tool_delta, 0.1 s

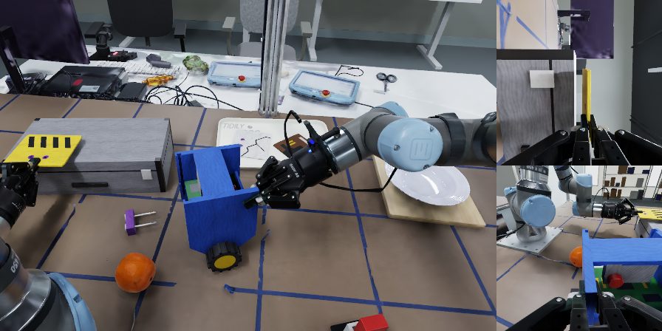R 20 463 435, -85 46 -25, -28 1 96, 13. L -482 512 577, -1 0 100, 0 -100 0, 5. Camera 642, 3 65 76, 100 -4 0

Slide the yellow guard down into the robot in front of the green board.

R500500500500500500487 L500531500500500500495
